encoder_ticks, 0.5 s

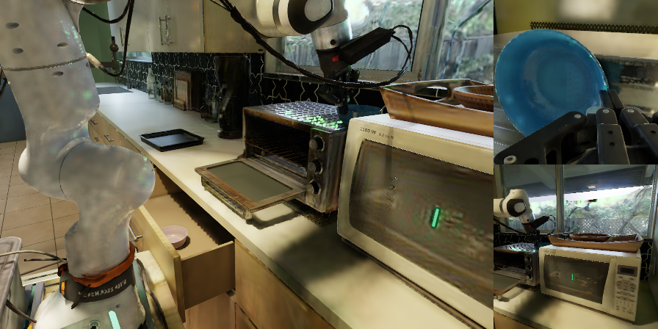R joints 42 -12 -38 -117 -7 130 -90, 607 27 545, 36 5 -93, -92 -11 -37, 4. Camera 20 -596 685, 42 84 -34, 90 -44 0
2531,1907,1620,722,1967,3525,1019,4

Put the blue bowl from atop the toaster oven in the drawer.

2529,1866,1653,745,1936,3460,1054,0
